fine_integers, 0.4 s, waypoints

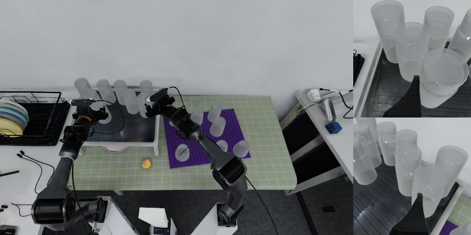R 426 54 328, 66 57 -49, 65 -76 -1, 71. L 392 318 306, 83 5 -55, 5 -100 -1, 68. Camera -114 -50 1084, 52 -1 -86, 2 -100 2
42561,5408,32819,-22917,-8315,-13414,7088,39158,31815,30597,-27392,-653,-14776,6773

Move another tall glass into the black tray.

40219,-8940,28421,-23773,-6277,-14716,9204,34640,19649,35982,-28674,4100,-15341,8282
